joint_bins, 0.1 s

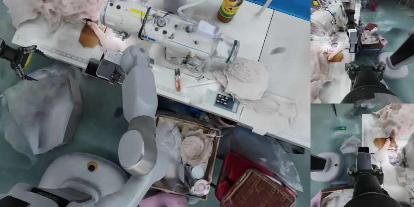R joints 29 77 -104 53 67 -10 -53, 610 -46 63, -1 41 -91, 100 0 -1, 77. L joints -20 -31 74 -79 -43 8 65, 511 202 131, 0 -60 -80, -100 0 0, 96. Camera 381 -317 1211, 14 5 -99, 33 -94 0

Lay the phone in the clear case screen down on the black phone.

128 129 129 128 128 128 128 92 128 128 128 128 128 128 128 243
